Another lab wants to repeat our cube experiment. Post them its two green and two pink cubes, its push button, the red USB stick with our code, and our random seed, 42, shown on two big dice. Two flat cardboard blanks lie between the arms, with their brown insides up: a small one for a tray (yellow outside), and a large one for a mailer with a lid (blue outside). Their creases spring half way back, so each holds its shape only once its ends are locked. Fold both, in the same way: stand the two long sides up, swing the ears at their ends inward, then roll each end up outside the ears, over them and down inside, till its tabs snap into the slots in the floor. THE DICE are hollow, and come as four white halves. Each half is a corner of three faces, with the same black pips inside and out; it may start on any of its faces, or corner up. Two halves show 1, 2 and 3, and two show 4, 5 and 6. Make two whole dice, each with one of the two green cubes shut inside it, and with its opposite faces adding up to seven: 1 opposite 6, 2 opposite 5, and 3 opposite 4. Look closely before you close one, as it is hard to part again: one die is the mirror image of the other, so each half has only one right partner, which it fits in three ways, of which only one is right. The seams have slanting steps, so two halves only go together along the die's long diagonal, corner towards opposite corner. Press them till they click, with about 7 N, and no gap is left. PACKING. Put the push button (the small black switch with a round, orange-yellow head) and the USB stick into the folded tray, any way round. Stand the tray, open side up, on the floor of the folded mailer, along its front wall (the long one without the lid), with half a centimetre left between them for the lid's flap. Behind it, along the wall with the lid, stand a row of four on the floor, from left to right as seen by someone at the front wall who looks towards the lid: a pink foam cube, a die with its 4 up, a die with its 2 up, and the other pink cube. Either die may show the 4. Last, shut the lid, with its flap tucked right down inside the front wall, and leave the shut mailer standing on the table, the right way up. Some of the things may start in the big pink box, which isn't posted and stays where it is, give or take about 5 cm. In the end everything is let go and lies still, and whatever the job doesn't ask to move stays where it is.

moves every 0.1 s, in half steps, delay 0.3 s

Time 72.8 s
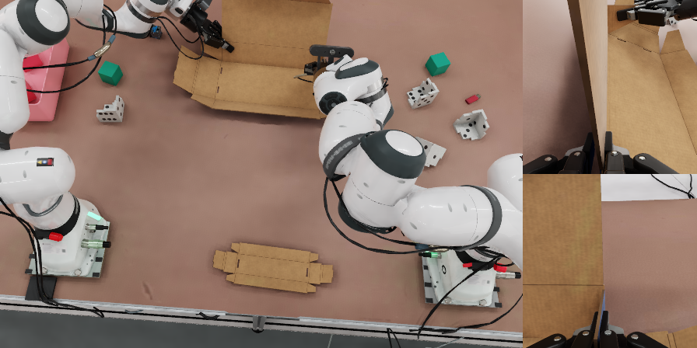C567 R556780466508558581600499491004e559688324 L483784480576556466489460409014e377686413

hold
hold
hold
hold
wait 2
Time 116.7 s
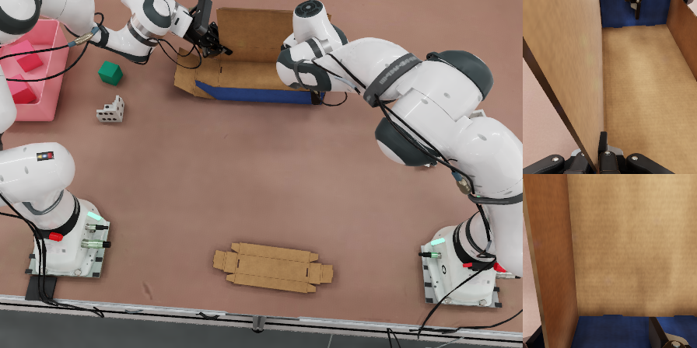C567 R550789442518598499503501600089e578662348 L481783476575565494490503401004e370672408

R530494486500502492500 L500510494
R530494486500502492500 L500510494
R530494488500502492500 L498510494
R530494488500502492500 L498510494
R530494488500502492500 L498510494
R530494488500502492500 L498510494
R508494482500504496500 L498510494
R488492478500504500500 L498510494
R482448478502512508500 L498510494
R478402478502518518500 L498510494
R480390478504532520500 L498510494
R482394474502542520500 L498510494
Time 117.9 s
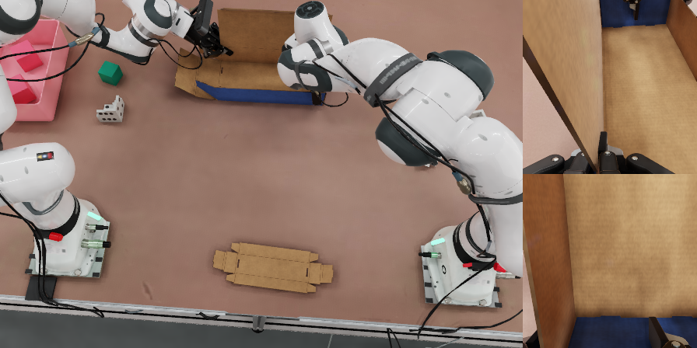C567 R550789442518598499504500600089e578661348 L482783476575565494489503401004e370672408

R490424470502562516495 L498510494
R496456470500576512495 L498510494
R500478474500586508492 L498510494
R502490478500592506500e506488488 L498510494
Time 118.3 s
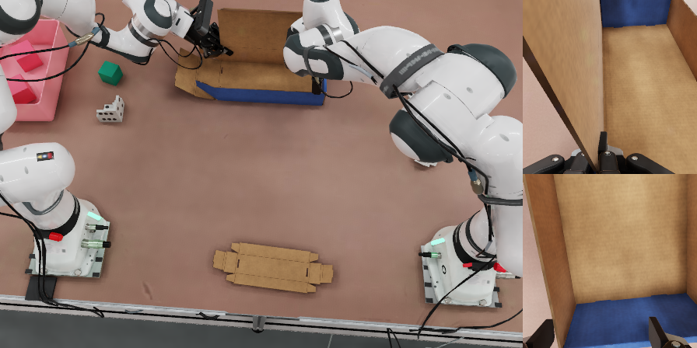C567 R550777444510600501517497598089e583654346 L482783476575565494489503401004e370672408

R502492482500594504493e504490490 L498510494
R500490486500594504500 L498510494
R500488490500596506492 L498510494
R500486492502596506500 L498510494
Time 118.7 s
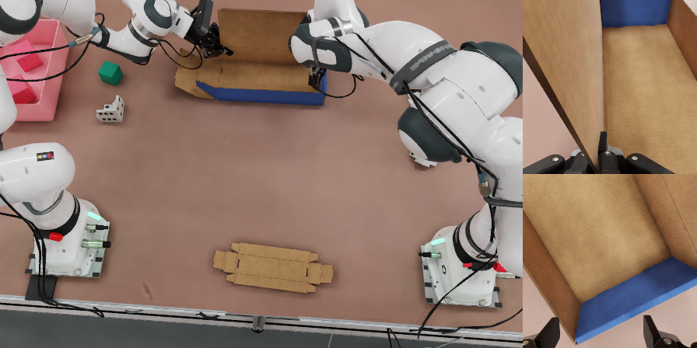C567 R552773443506600500556497583080e585651344 L482783476575565494489503401004e370672408

R500488492502596506493 L498510494
R500492492502594504500 L498510494
R496502492502588504494 L498510494
R496510494502580502500 L498510494
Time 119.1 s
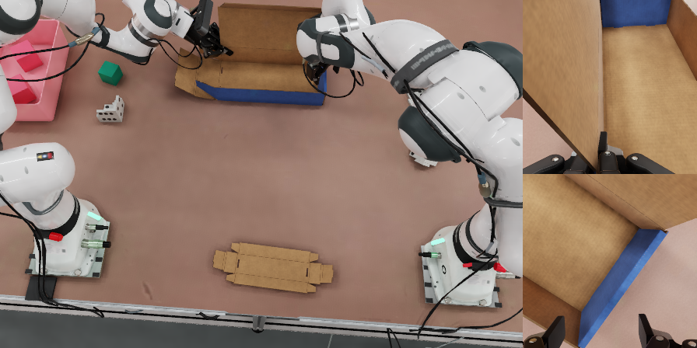C567 R555773445503600499588498548072e585651344 L482783476575565494489503401004e370672408

R492540494502558500500e482520502 L498510494
R490570496502540498500e474534512 L498510494
R484598496500524498500 L498510494
R482614496500514500500 L498510494
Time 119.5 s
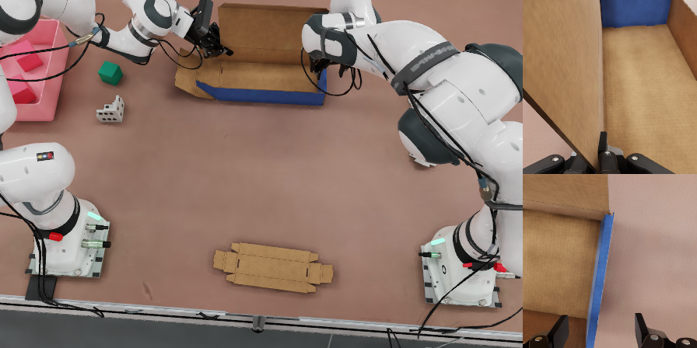C567 R557772445500600499600500508066e585651343 L482783476575565494489503401004e370672408

R482590500500510498500 L498510494
R482556502500506498500 L498510494
R476522502 L498510494
R468502504 L498510494
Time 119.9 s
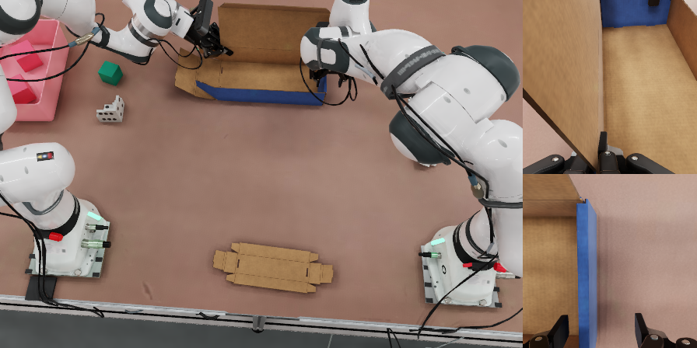C567 R558782444500600500600500497066e582654345 L482783476575565494489503401004e370672408

R466496504500504504500 L498510494
R468498502500504504500 L498510494
R474502498 L498510494
R484504496 L498510494
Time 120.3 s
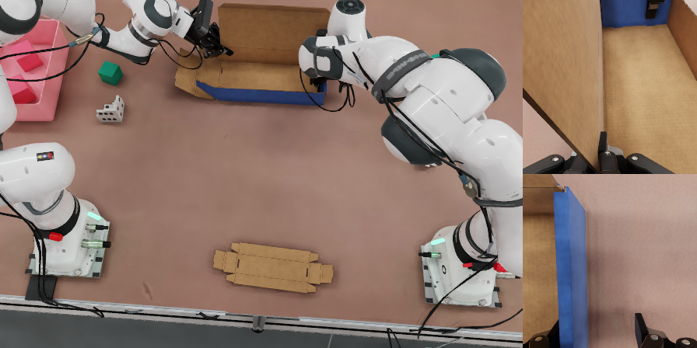C567 R560789444502600500600498496066e580658346 L482783476575565494489503401004e370672408

R492506498 L498510494
R500504500 L498510494
R504504500 L498510494
R504504500 L498510494
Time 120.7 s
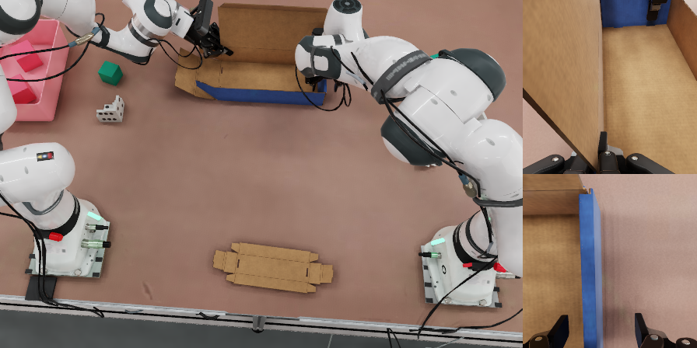C567 R556788444500600500600500495066e580658346 L482783476575565494489503401004e370672408

L498510494
L498510494
L498510494
R498498500500500500460 L498510494
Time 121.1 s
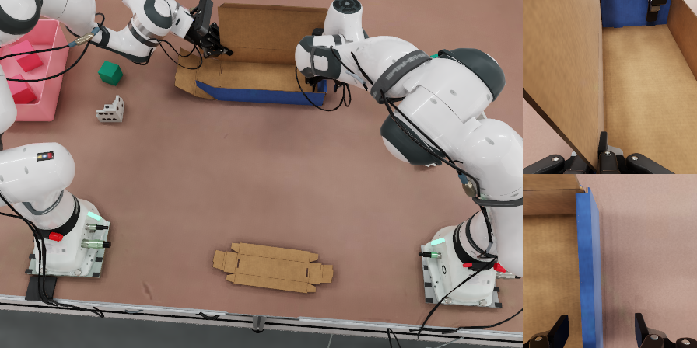C567 R556789444500600500600500494066e580658347 L482783476575565494489503401004e370672408

R500498500500500500460 L498510494
R500498500500500500460 L498510494
R500498500500500500460 L498510494
R500500500500500500469 L498510494
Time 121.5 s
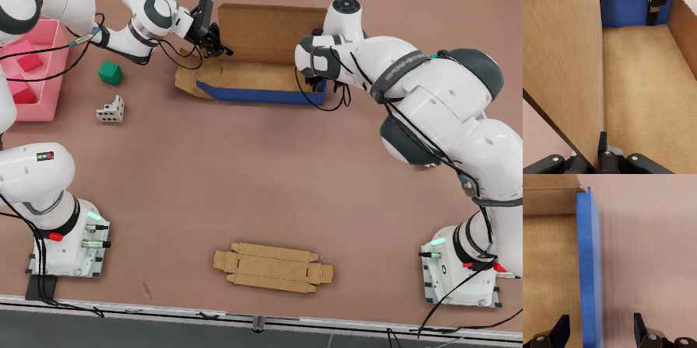C567 R556789444500600500600500494056e579659347 L482783476575565494489503401004e370672408

R508500500500500500477 L498510496
R510500502500498498491 L498510496
R510500502500498498491 L498510496
R510500502500498498491 L498510496
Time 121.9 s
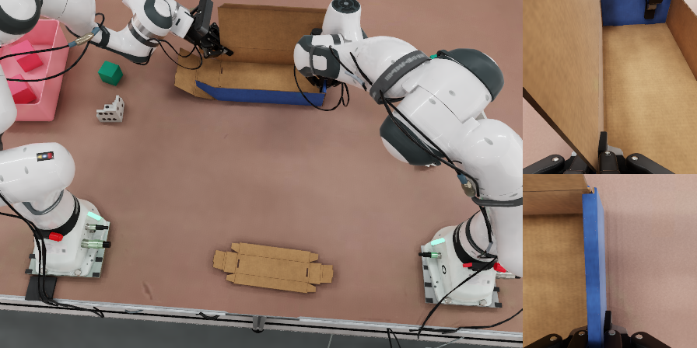C567 R554789444499600499600501494010e579659347 L482783476575565494489502401004e370672408

R510500502 L498510496
R510500502 L498510496
R510500502 L498510496
R510500502 L498510496
R510500502 L498510496
R510500500 L498510496
R510500500 L498510496
R510500500 L498510496
R510500500 L498510496
R510500500 L498510496
R510500500 L498510496
R510500500 L498510496
R510504500 L498506498
R510508500 L500504498
R510508500 L500500498500500500496
R510508500 L500496500
R510508500
R508508500
R508508500
R508508500
R508508500
R508508500
R508508500
R508508500
R508508500 L498494500500500500522
R508508500 L496490500500500500522
R508508500 L498452506500500500522
R506508498 L500408516500500500511
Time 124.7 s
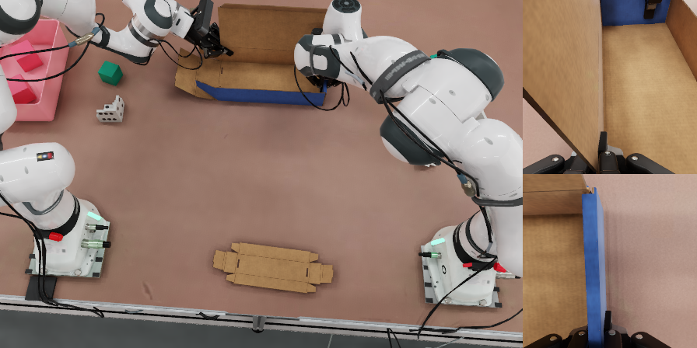C567 R555789444499600499600501494010e579659347 L482783476575566494489503401004e370672408

R500508496 L504380534
R498508494 L506366542
R496508494 L506390558
R496508494 L507420572
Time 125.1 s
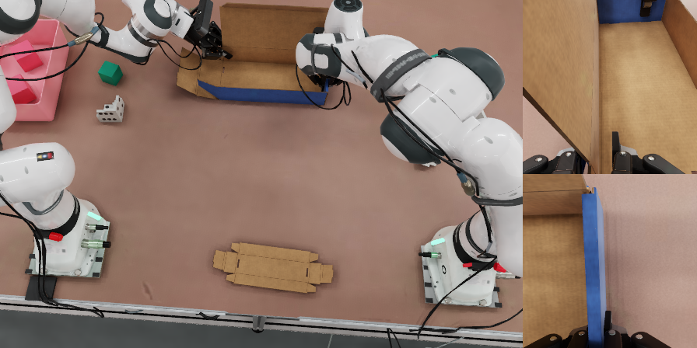C567 R556789445500600499600500494010e580659347 L482781475575566493489503401026e370670407

R496508494 L465450566
R496508494 L420472557498498494500
R496508492 L410482547490488496500
R496508492 L410480539484478498500
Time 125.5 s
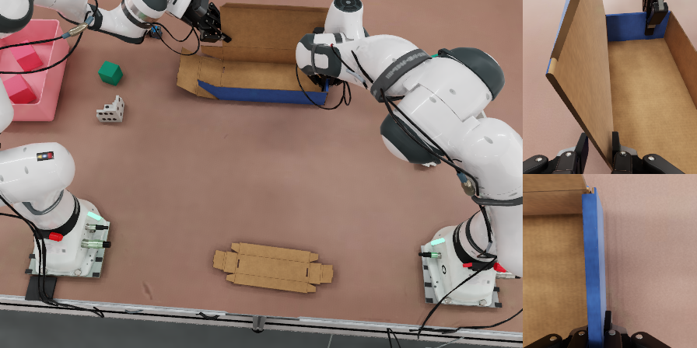C567 R556789445500600499600500494010e580659347 L481768480574567493488503401026e370663404

R496508492 L438478525474468504495
R496508492 L466476510464458506495
R496508492 L486472502454448510491
R496508492 L492470502450438512495
